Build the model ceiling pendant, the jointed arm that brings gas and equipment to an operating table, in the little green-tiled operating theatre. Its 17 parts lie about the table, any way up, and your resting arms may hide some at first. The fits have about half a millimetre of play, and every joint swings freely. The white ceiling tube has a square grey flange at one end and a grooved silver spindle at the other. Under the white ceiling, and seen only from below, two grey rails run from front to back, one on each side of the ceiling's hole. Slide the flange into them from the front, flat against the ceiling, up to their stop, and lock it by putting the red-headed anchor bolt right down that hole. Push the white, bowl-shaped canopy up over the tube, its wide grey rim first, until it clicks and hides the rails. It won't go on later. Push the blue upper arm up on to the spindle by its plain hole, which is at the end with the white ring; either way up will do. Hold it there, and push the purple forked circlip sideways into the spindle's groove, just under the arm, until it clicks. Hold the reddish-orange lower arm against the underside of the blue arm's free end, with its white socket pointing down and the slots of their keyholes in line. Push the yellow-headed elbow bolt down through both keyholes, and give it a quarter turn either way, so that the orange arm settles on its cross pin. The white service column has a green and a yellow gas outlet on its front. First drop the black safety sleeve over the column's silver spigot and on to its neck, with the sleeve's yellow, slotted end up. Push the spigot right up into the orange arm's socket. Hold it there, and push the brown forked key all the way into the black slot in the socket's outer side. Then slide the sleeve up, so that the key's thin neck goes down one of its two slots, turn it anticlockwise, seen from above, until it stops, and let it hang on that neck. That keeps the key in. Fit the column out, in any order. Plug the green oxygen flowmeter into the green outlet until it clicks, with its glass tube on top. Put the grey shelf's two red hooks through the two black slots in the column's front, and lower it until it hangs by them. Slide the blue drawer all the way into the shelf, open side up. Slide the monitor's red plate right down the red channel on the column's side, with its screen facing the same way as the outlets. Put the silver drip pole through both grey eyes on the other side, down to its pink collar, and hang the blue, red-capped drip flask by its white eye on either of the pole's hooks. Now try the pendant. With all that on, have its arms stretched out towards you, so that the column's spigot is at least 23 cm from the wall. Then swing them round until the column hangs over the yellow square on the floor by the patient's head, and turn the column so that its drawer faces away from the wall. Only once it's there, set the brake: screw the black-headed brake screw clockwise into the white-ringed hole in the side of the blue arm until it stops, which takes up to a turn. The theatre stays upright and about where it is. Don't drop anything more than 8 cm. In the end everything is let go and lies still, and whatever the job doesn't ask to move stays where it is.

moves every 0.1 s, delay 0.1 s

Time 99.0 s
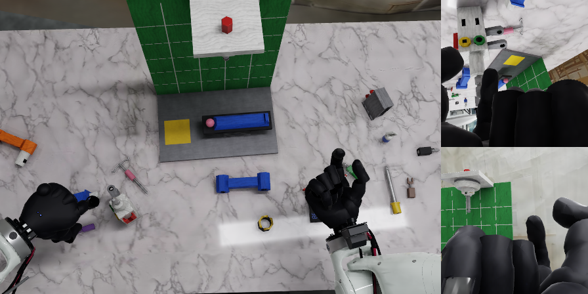C573 R561711309538438568569469434020e610658250 L429740286529596493537496593030e369652201

hold
hold
hold
hold
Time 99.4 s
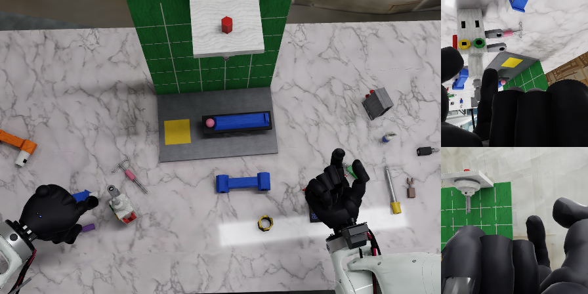C573 R561711309538438568569469434020e610658250 L429741286529595493535497594030e369652201

L495509499499492501500
L491519498498484501500
L492525495497481501500
L494527495498481502500
L495528495498482502500
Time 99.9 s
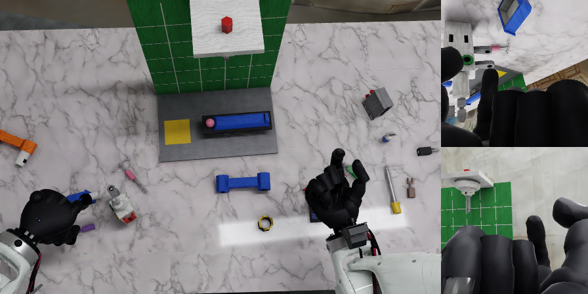C573 R561711309538438568569469434020e610658250 L424749286528596499508498600030e369654204

L497529495498482502500
L497527496499483503500
L499524496499487502500
L500519497499490502500
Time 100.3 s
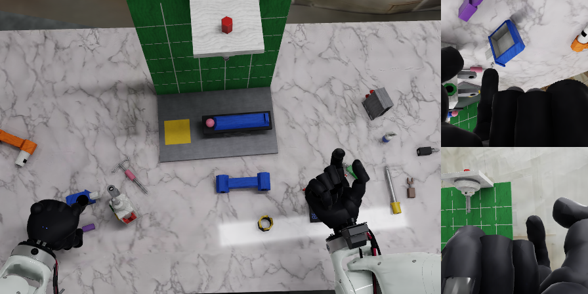C573 R561711309538438568569469434020e610658250 L422759285524597504483500599030e369658213

L500511499500495501500
L501509499500496501500
L497509500500494501500
L500509500500495501500
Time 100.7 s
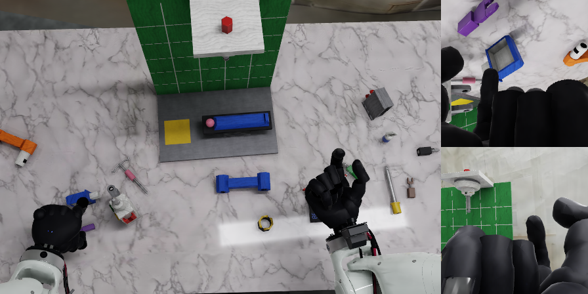C573 R561711309538438568569469434020e610658250 L421764284522597506474500597030e370662218

L499508501500495501500
L500507501500495501500
L499506501500496501500
L500507502500496501500
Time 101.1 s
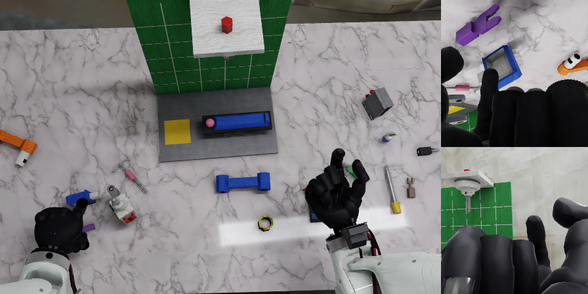C573 R561711309538438568569469434020e610658250 L420767284520598507467500595030e371665221

L499504502501497501500
L501501502e500504498
hold
hold
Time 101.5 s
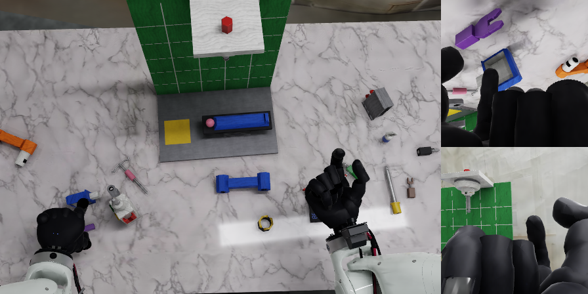C573 R561711309538438568569469434020e610658250 L420768284519598508465500594030e371667222

hold
hold
hold
hold
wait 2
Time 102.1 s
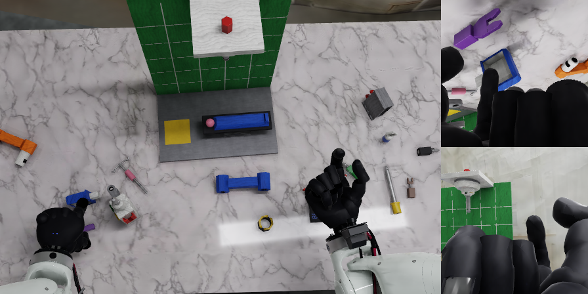C573 R561711309538438568569469434020e610658250 L420768285519598508465499594030e372668222

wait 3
L502509500
L504516500
L505517500499500499500
L503510500
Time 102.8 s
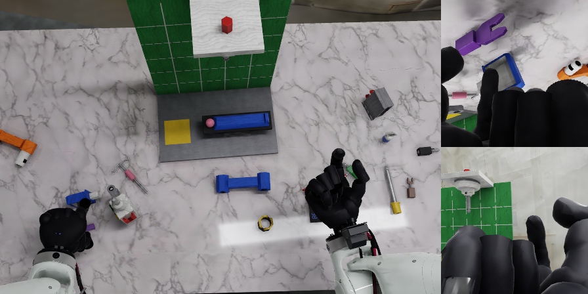C573 R561711309538438568569469434020e610658250 L421772285520598507465500594030e373670224

L502508501
L503508501
L503509500
L503508500
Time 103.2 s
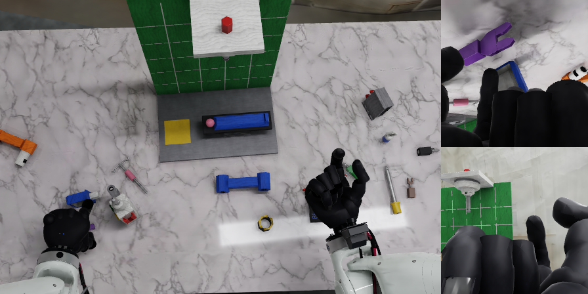C573 R561711309538438568569469434020e610658250 L421775285520598507465500594030e374672226

L502506500
L503506500
L503506501
L503505500
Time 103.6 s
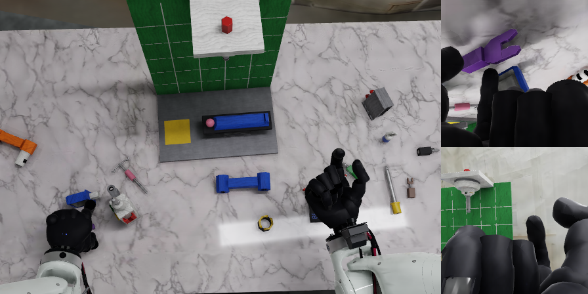C573 R561711309538438568569469434020e610658250 L422778285520598507465500594030e375674227

L501502500500499500472
L501501500499499500472
L501500501500500500495
hold
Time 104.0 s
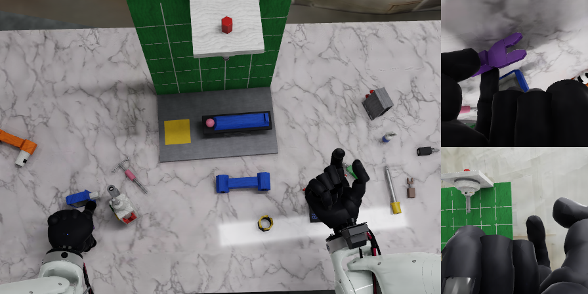C573 R561711309538438568569469434020e610658250 L422779285520598507464501593009e375675227

hold
hold
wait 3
L500489499
L500478500
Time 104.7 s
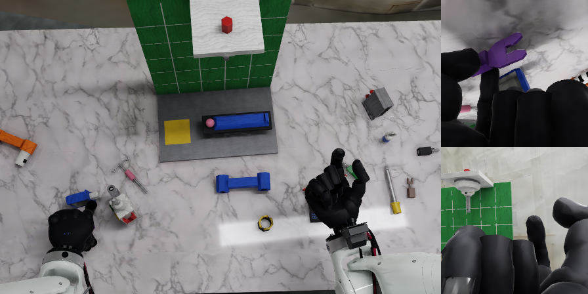C573 R561711309538438568569469434020e610658250 L423777285520598507465501594009e374674226

L499471501
L499470501
L499481501
L499493501
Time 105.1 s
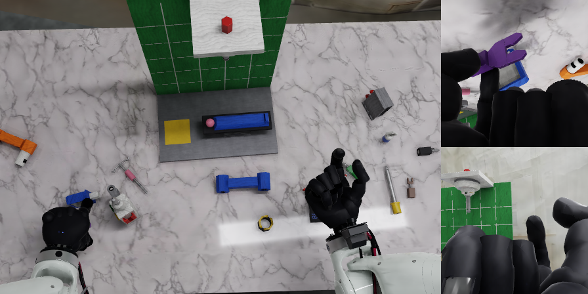C573 R561711309538438568569469434020e610658250 L423768285520598507465500594009e372668223

hold
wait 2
R502504498495500503500 L502486493
R504508496491499505500 L505473487
R504508494489499506500 L507467484
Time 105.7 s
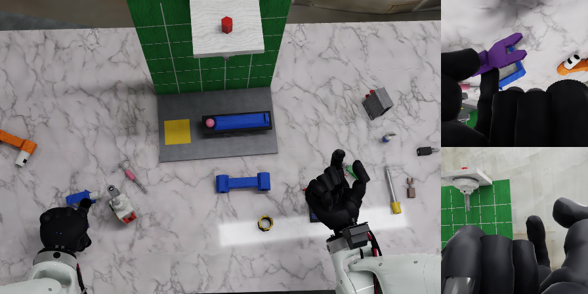C573 R562713308540443572570468436020e611657249 L423763283519598507465500594009e371665220

R503505496493500504500 L504478489
R502504496493500504500 L505477489
R504507496491499505500 L506471487500501499496
R505508495489499506500e501483498 L508466485500502498496
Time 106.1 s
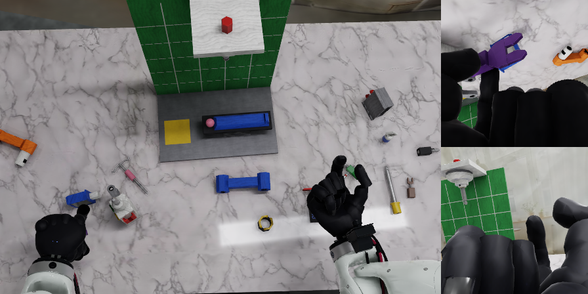C573 R563716307542456579573464441020e613653246 L426752278520598507466500594009e369659213

R503505497493500504500e497486506 L505478490
R503506495491499505500 L510480493500506494496
R505511493486499508500 L516476494500512490496
R508513492483499509500 L515480498501514489496
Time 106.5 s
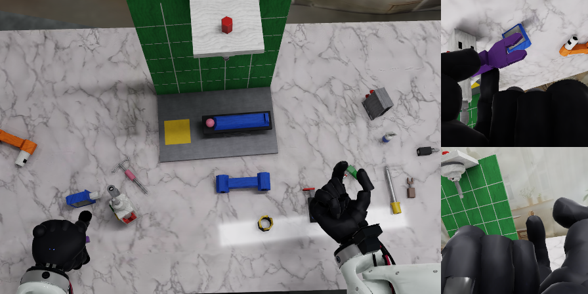C573 R565720305545473585576462448020e613646244 L431743274529596504476504597009e369653203

R508512492483499509500e500472492 L514488503501514489496
R509511492483499508500e496469498 L515494504502515490496
R507511492483498508500 L517496503502515490496
R508512493484499509500 L521499500502515489496
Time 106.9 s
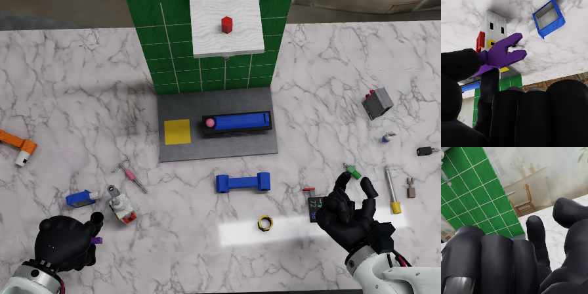C573 R568726301545502590582460460020e613636241 L439740274544590497498504600009e369650198

R509512493484499508500 L523499500502515489496
R509512493484499508500 L526501498503516490496
R509511493484499508500 L527501497504516490496
R510512494483499508500 L530503495503517490496
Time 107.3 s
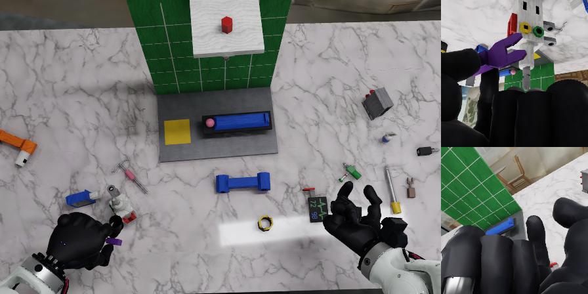C573 R570731298541529586588463471020e610626242 L450739273556582490521498598009e369653204

R510512494483499508500e485480509 L532505494503517491496
R510512495484499508500 L534505494504517492496
R510513494484498508500 L536506492505517493496
R507507497491499504500 L522505495503510496496
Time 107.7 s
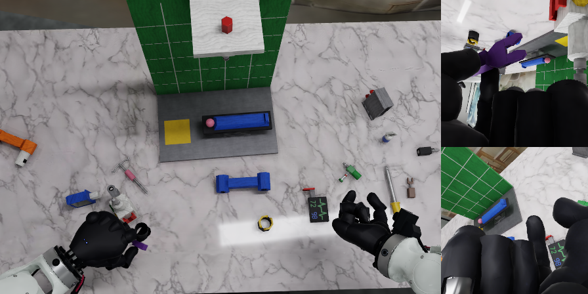C573 R573737294534555576593468481020e605620244 L463740271562576481543488589009e369660215

R507506498492499504500 L523505495503510497496
R506510495488499507500 L529506494504514496496
R508508497490499504500 L526505495503512497496e507520516
R507508497490499504500 L526506497504511499496e509520515
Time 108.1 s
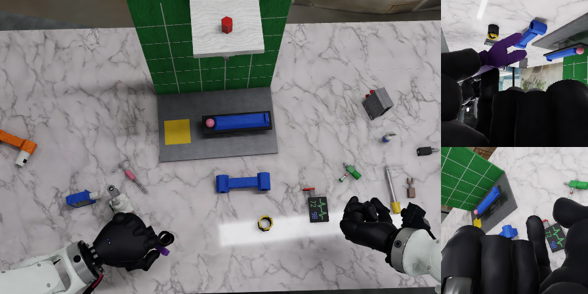C573 R576740293530567568595472486020e604619246 L473742269561575474556482581009e372666225

R506510496488499506500 L531508496506512498496
R506509498490499505500 L529506496505511498496
R506508498490499505500 L528507497505511500496
R506509496489499506500 L532508498506513501496
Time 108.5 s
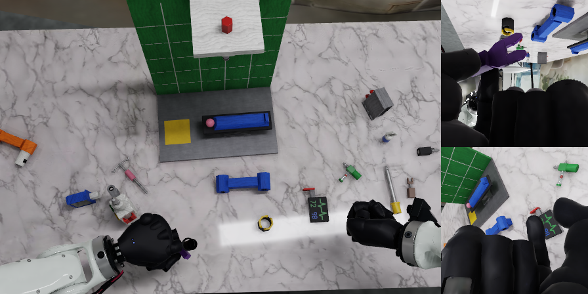C573 R577744291523580556597478492020e603621248 L484745267558576471567476570009e377673233

R507509497490499505500 L530506500506512501496
R507510497490499505500 L530508501506511502496
R506511497488499506500 L533510501507512504496
R506510497489500506500 L531508501506511503496
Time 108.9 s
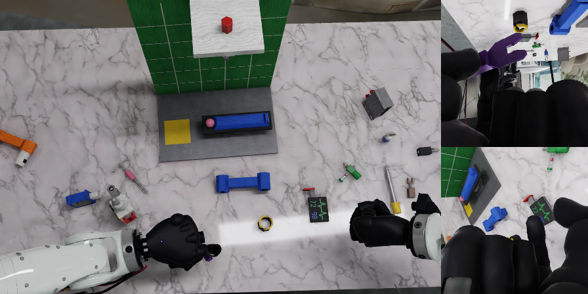C573 R579748288515590541599486496020e605625249 L497749267549581468579473555009e384679242

R507509498490500506500 L531508503506511503496e523515520
R507511496488499506500 L532512504507512505496e526516521
R507510497490499505500 L530509504506510504496
R506510498490500505500 L530510505506509505496
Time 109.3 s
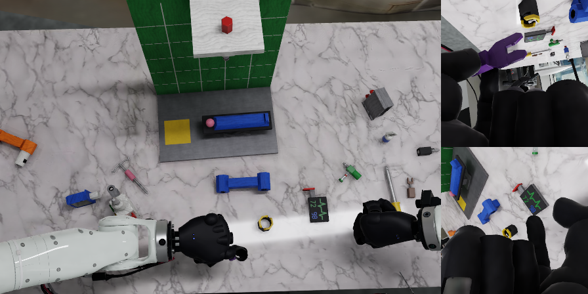C573 R581752286506596527600494499020e607632250 L508753268540586468588474539009e394684251

R506511496488500506500 L532513507507510507496
R506510497489499505500 L531511507506510506496
R505507499495500502500 L530513509506509506496
R502503501 L531516512506509508496
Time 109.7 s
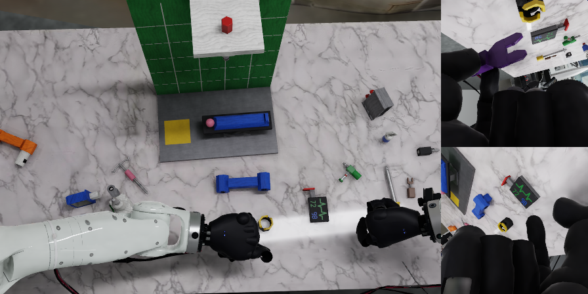C573 R583755285500599513600500500020e607638252 L520758270527592471595480526009e406687260

L531516511506510508496
L530516513506509507496
L530518514506509508496
L529517513506508508496
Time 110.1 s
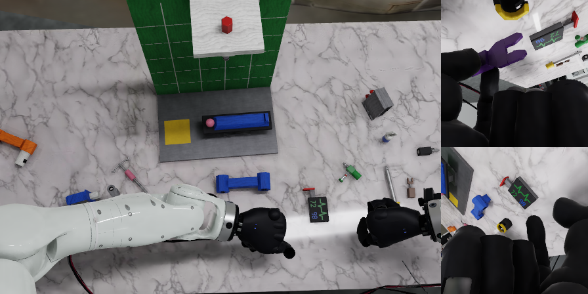C573 R583755285500599513600500500020e607639253 L532765275513596475599490511009e422689266

L520511509504505505496e529505503
L513513507503503503496e522507499
L510515506502502503496
L510515503501503503496
